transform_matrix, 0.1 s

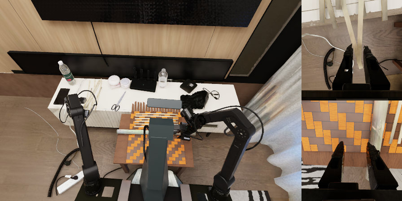R 241 -129 125, -1 38 -92, 100 4 0, 29. L 398 521 28, 37 -3 -93, -11 -99 -1, 17. Camera -147 26 1049, 56 3 -83, 6 -100 1
right matrix: -0.041 0.999 -0.015 0.241 0.924 0.044 0.380 -0.129 0.381 0.002 -0.925 0.125; gripper: 0.029
left matrix: 0.921 -0.113 0.372 0.398 -0.110 -0.993 -0.030 0.521 0.373 -0.014 -0.928 0.028; gripper: 0.017

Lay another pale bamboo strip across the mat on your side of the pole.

right matrix: -0.039 0.999 -0.017 0.241 0.924 0.043 0.380 -0.129 0.380 -0.001 -0.925 0.125; gripper: 0.030
left matrix: 0.921 -0.116 0.372 0.399 -0.112 -0.993 -0.033 0.518 0.373 -0.012 -0.928 0.014; gripper: 0.016
